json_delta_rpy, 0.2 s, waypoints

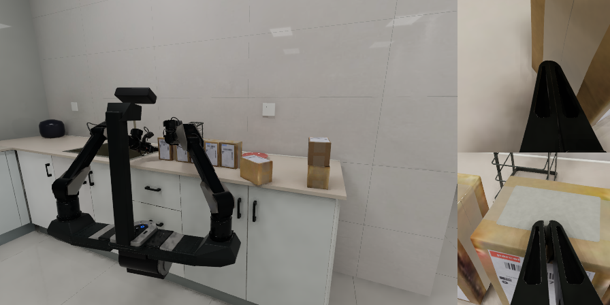R 531 32 149, 99 6 -13, 6 -100 -4, 0. L 593 220 54, 70 -64 -30, -68 -74 -1, 0. Camera -737 -523 371, 95 20 -22, 21 -98 0

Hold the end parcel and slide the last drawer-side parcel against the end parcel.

{"right": {"position": {"x": 0.9, "y": -0.2, "z": -11.6}, "rotation": {"roll": -1.6, "pitch": 1.2, "yaw": 0.0}}, "left": {"position": {"x": -2.8, "y": -16.8, "z": -1.1}, "rotation": {"roll": 0.2, "pitch": -0.2, "yaw": 0.0}}}
